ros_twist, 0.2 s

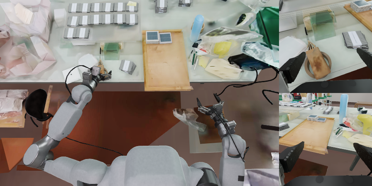R 425 -331 166, 93 25 -29, 26 -96 2, 100. L 621 272 112, 77 -21 -60, -24 -97 2, 100. Camera 64 29 1182, 35 1 -94, 1 -100 -1

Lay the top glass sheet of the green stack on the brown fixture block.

right_twist: {linear: {x: 0.000, y: 0.000, z: 0.000}, angular: {x: 0.00, y: 0.00, z: 0.00}}
right_gripper: {position: 0.100}
left_twist: {linear: {x: 0.248, y: -0.080, z: -0.057}, angular: {x: 0.09, y: 0.38, z: 0.02}}
left_gripper: {position: 0.100}
